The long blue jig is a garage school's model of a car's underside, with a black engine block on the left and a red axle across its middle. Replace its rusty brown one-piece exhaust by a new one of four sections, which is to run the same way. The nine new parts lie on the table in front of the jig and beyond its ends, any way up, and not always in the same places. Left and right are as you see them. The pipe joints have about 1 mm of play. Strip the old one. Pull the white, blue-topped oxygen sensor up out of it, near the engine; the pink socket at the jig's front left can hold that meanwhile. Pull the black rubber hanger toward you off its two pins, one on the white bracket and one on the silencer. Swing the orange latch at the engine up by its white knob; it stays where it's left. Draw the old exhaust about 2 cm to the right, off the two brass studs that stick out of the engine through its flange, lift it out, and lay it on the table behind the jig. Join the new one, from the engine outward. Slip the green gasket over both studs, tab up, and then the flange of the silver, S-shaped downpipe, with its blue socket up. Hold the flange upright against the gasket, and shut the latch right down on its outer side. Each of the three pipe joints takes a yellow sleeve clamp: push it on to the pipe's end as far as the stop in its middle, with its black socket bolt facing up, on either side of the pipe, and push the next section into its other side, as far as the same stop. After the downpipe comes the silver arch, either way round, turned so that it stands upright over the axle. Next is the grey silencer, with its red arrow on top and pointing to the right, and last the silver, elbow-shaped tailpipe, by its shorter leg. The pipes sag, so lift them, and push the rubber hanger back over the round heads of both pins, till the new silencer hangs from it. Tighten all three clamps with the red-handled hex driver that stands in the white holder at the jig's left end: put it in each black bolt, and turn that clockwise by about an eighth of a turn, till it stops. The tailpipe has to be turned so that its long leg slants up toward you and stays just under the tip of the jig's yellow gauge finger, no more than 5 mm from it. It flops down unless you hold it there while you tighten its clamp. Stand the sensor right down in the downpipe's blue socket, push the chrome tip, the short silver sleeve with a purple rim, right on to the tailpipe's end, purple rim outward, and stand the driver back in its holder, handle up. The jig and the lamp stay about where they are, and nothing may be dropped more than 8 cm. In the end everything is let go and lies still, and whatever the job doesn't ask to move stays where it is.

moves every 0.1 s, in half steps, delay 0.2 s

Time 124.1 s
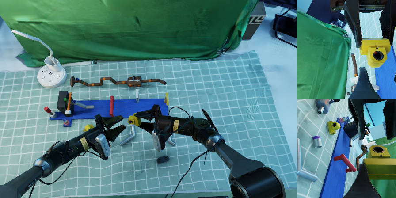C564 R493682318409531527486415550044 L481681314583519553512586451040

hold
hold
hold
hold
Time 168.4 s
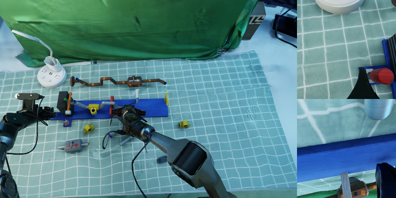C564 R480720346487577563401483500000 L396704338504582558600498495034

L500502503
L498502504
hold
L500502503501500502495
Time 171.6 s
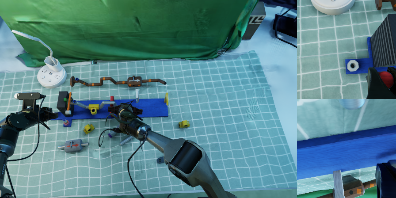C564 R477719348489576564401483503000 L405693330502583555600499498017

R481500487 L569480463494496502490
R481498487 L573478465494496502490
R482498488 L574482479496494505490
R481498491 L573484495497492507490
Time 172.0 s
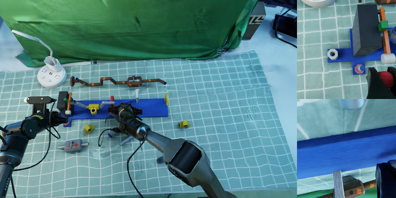C564 R477719348490577563401484503000 L417690325502585553600499498017

R483498493 L568482505499490506490
R483498493 L564486523502488506490
R484498494 L563494536502486506490
R484498494 L550498535502488506490
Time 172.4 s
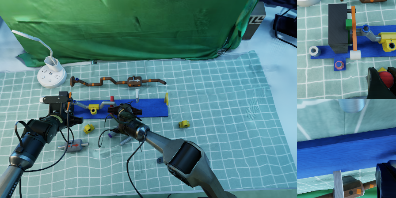C564 R477719348490577563401485503000 L430688325498585552600502501017

R484498494 L542500541505486506490
R487498495 L538502542506486508490
R487496495 L527500535506488505490
R487498495 L521500532505488504490
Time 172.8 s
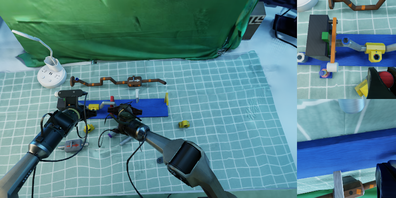C564 R477719348490577563401485503000 L439688332492584553600505507017

R487498495 L514498529505488504490
R487496495 L511498526505490504490
R485498493 L506502523505492504490
R487498495 L504504519504494502490
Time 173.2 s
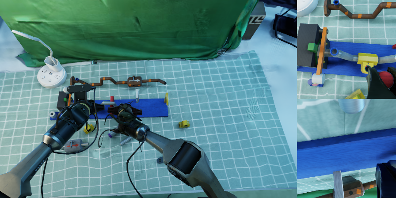C564 R477719348490577563401485503000 L443689337488582555599506512017

R487498495 L501502514502494503490
R487498495 L500504510
R487498495 L497508507
R487498495 L495512503
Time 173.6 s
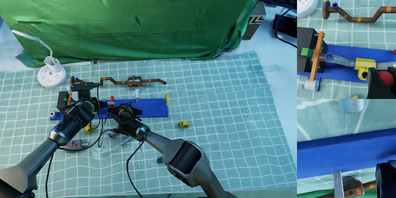C564 R477719348490577563401485503000 L445690340486582556599507515017

R487498495 L495512503
R487496495 L494514502
R485496496 L496510501
R487498495 L496506501
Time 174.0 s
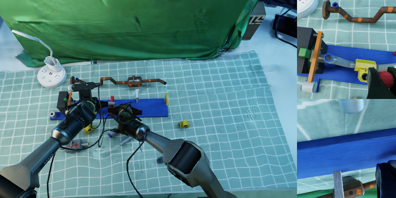C564 R477719348490577563401485503000 L445692340485582556599507516017

R487498495 L494502502
R487498495 L494502502
R487498495 L496502501
R487498495 L494502499
R487498495 L494502499
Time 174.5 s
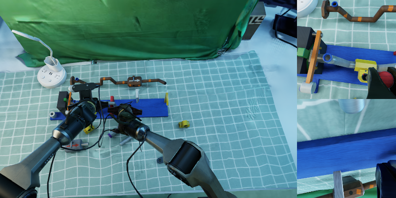C564 R477719348490577563401485503000 L445692340485581556599507515017

R487498495
R487498495
R487498495
R487498495
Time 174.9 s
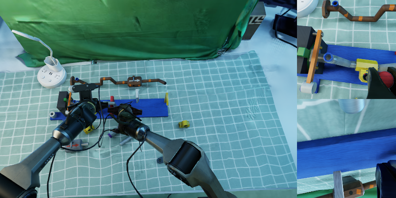C564 R477719348490577563401485503000 L444693340485581556599508515017

R487498495
R487498495
R487498495 L498500501
R487498495 L497500502
R487498495
R487498495
R487498495 L500502500
R487498495
R487498495 L500504500
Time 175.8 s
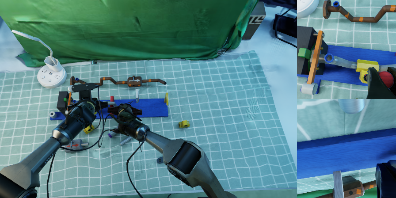C564 R477719348490577563401485503000 L444693340485581556599508515017

R487498495 L500506500
R487498495 L497508500
R487498495 L498508501
R487498495 L498506501
R487498495 L500506500
R487498495 L500506500
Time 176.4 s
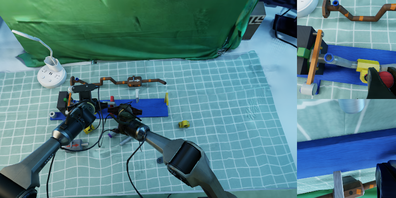C564 R477719348490577563401485503000 L444694340485581556599508515017

R487498495 L500504500
R487498495
R487498495
R487498495
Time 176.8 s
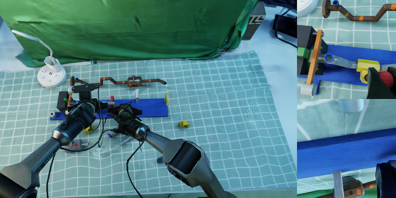C564 R477719348490577563401485503000 L444694340485581556599508515017

R487498495
R487498495
R487498495
R487498495
R487498495
R487498495
R487498495
R487498495
R487498495 L500502500
R487498495
R487498495 L500506500
R487498495 L500508500500500503490
R487498495 L500508500
R487498495 L499508498
R487498495 L499506498
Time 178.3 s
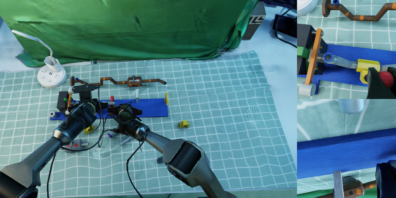C564 R477719348490577563401485503000 L444695340484581556598507516017

R487498495 L499504498
R487498495 L499504498
R487498495
R487498495
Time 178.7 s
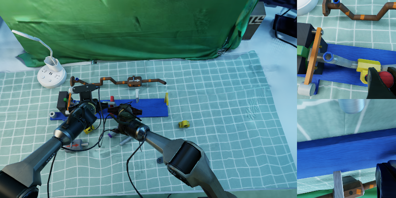C564 R477719347490577563401485503000 L444695340484581556598508517017

R487498495
R487498495
R487498495
R487496495
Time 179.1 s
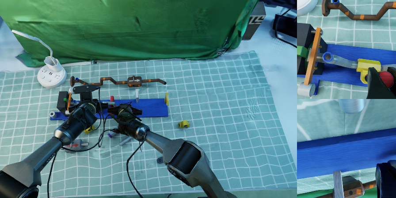C564 R477719347490577563401485503000 L444696340484581556598508516017

R487498495
R487498495
R487496495
R487498495
R487498495 L498500501500506500490
R487498495 L498498501500512500490
R487498495 L503498500497526500490
R487496495 L503496500497538500490
R487498495 L503496500498546497490
